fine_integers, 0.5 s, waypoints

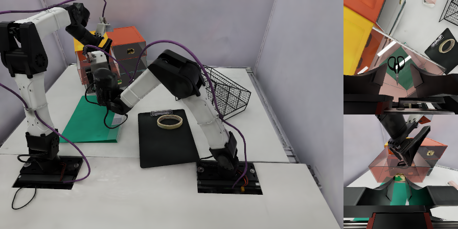R 307 182 193, 92 39 9, 39 -92 2, 35. L 419 206 196, 38 -43 -82, -61 -79 13, 70. Camera -437 -137 637, 76 3 -65, 4 -100 0
30720,18217,19255,-19064,-4078,-20877,3488,41869,20632,19632,26085,-8338,7427,7042

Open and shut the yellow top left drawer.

30721,18226,19270,-19052,-4084,-20880,58,39109,22968,27092,25166,-8003,9554,7032
